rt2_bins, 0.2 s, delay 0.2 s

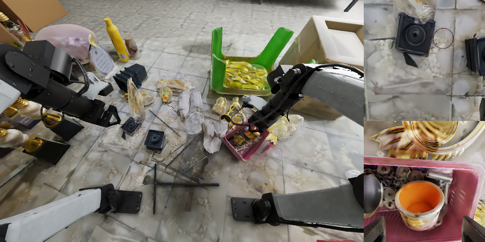R 299 -285 99, -1 0 -100, 64 -77 0, 66. L 256 291 198, 24 -7 -97, -26 -97 1, 97. Camera 53 4 541, 50 5 -87, 5 -100 -2

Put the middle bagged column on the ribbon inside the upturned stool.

0 135 147 128 131 118 118 81 128 128 128 128 128 128 0
